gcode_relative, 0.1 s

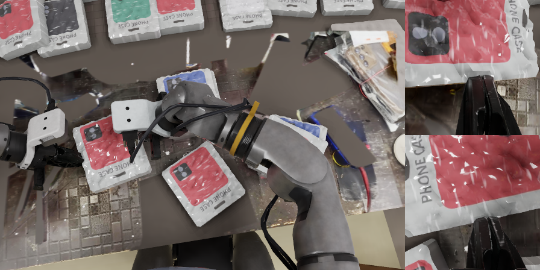R 291 108 62, -8 55 -83, 99 14 0, 0. L 247 215 66, -3 -69 -72, -92 -26 29, 0. Camera 101 -3 674, 30 0 -95, -1 -100 0

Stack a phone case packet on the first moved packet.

T1 G91 G1 X-1.0 Y-5.0 Z2.3 A0.1 B-0.1 C0.3 S0.0
T2 G91 G1 X-1.6 Y-4.7 Z2.6 A-0.2 B0.0 C0.4 S0.0
